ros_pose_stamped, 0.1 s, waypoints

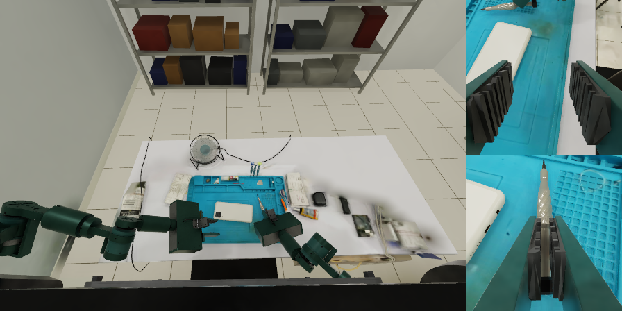R 309 -137 34, 68 20 -70, 27 -96 0, 7. L 229 69 130, 11 -69 -71, -99 -16 1, 40. Base. Camera 61 -1 847, 56 0 -83, -1 -100 -1
right_pose: {position: {x: 0.3091, y: -0.1365, z: 0.0336}, orientation: {x: -0.914, y: -0.126, z: -0.382, w: 0.055}}
right_gripper: {position: 0.0066}
left_pose: {position: {x: 0.2288, y: 0.0694, z: 0.1304}, orientation: {x: 0.706, y: -0.598, z: 0.287, w: 0.249}}
left_gripper: {position: 0.0400}
base: {forward: 0.0000, left: 0.0000, turn_left: 0.000}

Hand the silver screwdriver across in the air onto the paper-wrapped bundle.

right_pose: {position: {x: 0.3126, y: -0.1371, z: 0.0383}, orientation: {x: -0.914, y: -0.124, z: -0.381, w: 0.057}}
right_gripper: {position: 0.0007}
left_pose: {position: {x: 0.2289, y: 0.0692, z: 0.1303}, orientation: {x: 0.705, y: -0.599, z: 0.286, w: 0.250}}
left_gripper: {position: 0.0408}
